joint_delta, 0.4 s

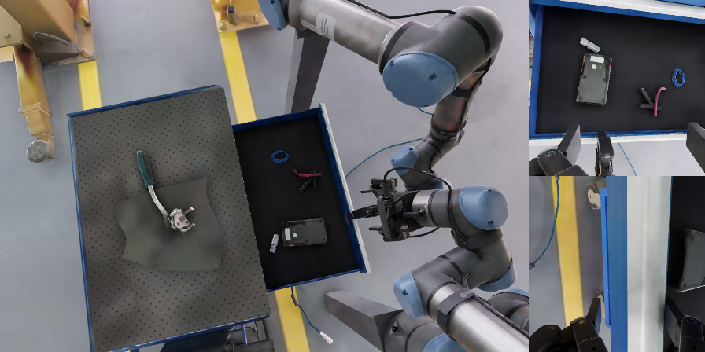R joints 29 -157 -93 -42 57 34, -17 131 -224, 63 0 -78, 78 0 63, 55. L joints -166 -84 -155 -13 110 -77, 36 144 97, 40 -20 -90, 1 -97 22, 88. Camera 314 215 995, -5 -23 -97, -98 21 0

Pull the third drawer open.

R503499502499502502501 L500500500500500500501
